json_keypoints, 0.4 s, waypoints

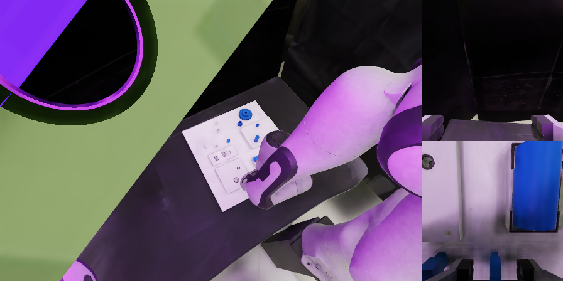R 283 -228 31, -13 1 -99, -12 -99 0, 39. L 463 259 495, 85 2 -53, 1 -100 -2, 78. Camera 197 71 813, 39 -26 -89, -55 -83 0
{"right": {"points": [298.6, -229.0, 149.7, 287.1, -198.3, 30.5, 279.9, -257.2, 30.8]}, "left": {"points": [360.8, 256.7, 558.5, 462.9, 209.8, 493.9, 462.2, 307.7, 496.0]}}

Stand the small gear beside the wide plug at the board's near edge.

{"right": {"points": [308.8, -232.4, 205.5, 298.1, -201.4, 86.2, 291.0, -261.1, 86.5]}, "left": {"points": [360.7, 256.7, 558.6, 462.9, 209.8, 494.1, 462.2, 307.7, 496.2]}}
